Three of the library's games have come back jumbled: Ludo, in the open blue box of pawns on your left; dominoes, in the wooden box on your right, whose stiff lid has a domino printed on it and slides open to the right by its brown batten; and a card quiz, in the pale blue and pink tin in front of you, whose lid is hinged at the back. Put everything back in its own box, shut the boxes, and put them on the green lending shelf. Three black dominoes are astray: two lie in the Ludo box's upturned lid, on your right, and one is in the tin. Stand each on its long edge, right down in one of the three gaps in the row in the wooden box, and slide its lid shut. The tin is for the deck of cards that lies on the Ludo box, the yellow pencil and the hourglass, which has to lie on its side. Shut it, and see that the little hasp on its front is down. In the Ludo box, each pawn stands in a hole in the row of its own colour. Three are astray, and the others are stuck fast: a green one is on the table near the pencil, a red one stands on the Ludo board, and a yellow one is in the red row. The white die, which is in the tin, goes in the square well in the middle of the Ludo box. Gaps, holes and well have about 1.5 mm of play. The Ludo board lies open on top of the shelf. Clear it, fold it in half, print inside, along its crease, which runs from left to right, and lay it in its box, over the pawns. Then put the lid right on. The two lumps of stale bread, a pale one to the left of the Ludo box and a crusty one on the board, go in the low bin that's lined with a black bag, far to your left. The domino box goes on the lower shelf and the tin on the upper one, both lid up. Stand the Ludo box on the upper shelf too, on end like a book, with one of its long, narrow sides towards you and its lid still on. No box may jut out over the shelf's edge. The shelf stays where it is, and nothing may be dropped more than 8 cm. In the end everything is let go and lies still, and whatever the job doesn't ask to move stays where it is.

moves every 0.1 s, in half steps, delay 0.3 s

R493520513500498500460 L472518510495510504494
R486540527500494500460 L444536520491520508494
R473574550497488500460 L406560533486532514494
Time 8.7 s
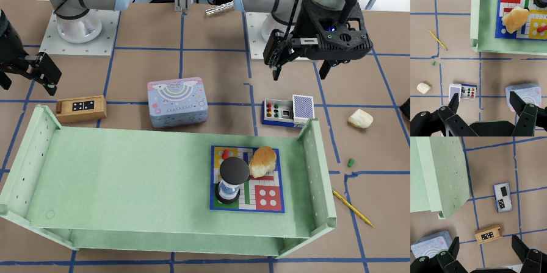C560 R419626342500600505401499514088 L549615344503600498400503497088

R460600568497484500490 L377576543481542518490
R451626586496480501464 L351592554476552522500
R446644598494478499480 L331604562473558524500
R442654606494478499489 L320612566472564525500
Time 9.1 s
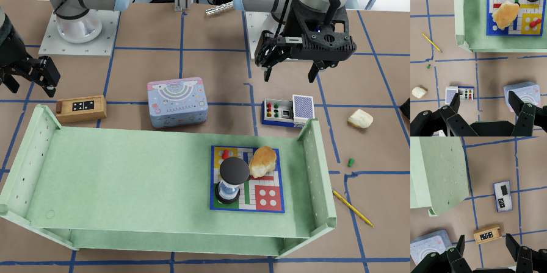C560 R418631345500600505401500512064 L543619346500600495400500504084

R440660610494476499489 L312618570470566527500
R438664612494476499500 L309620572470568527500
R438664614494476499500 L307620574469568528500
R442656609496476501500 L306620575469568528500
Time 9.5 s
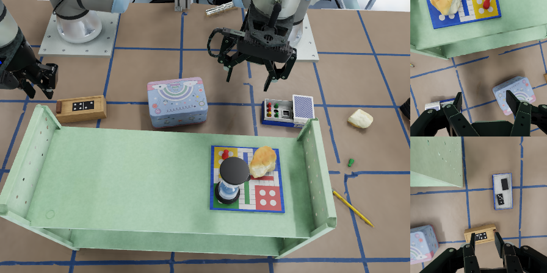C560 R411647356500600503400500503037 L524632352488598486404492527078

R447648602497478500500 L304620576469568528500
R454624586497482500500 L306622578469568528500
R461604573497484500500 L306622578470568527500
R473570550497490500500 L306622578470568527500
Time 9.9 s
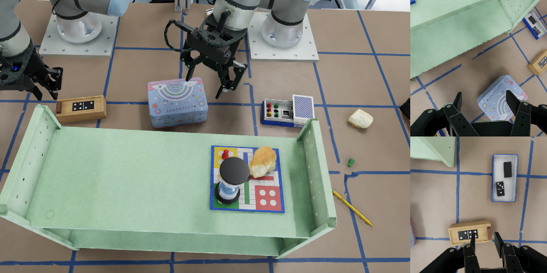C560 R404667369500600501400500493036 L501646360472594479417487554078

R484544531497494500500 L306622578470568527500
R491524518 L308622578470568527500
R496510508 L308622578469568528500
R497504503 L320614574472564525500
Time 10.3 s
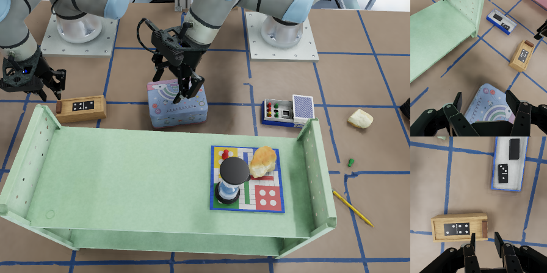C560 R399680378500600501401500486036 L477661369455587478437487577078

L333608571473560524500
L354594561476552522500
L371582553478546518500
L408558539484532513500
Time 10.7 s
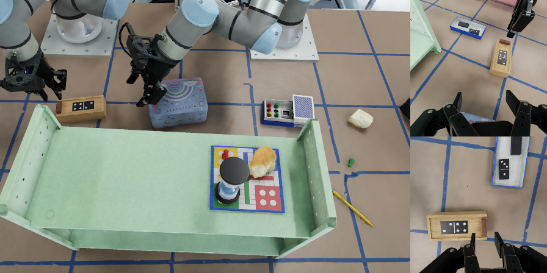C560 R398682379500600500401500485036 L454675377440578482462492592078

L440538525489522509500
L466522515494512505500
L482510507497506503500
L491504502
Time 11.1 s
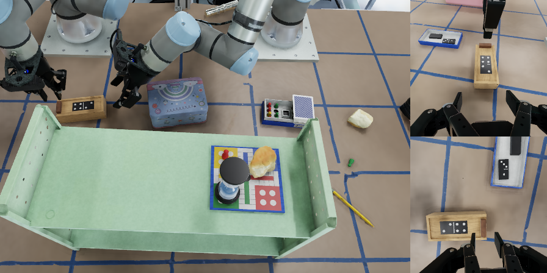C560 R398682379500600500401500485036 L439685384432572488481498598078

L496502501
hold
hold
hold
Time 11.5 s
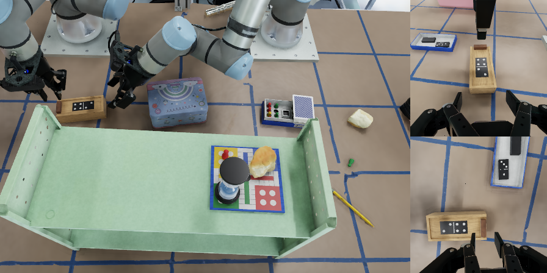C560 R398682379500600500401500485036 L436687385430571489485500599078

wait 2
R499528498500496500500 L482516497500496500500
R497554497500492500500 L467534494500494500500
R497572497500492500500 L450552492500494500500
R499582498500494500500 L438564491
R500564500 L437566489
R498544501 L437564489
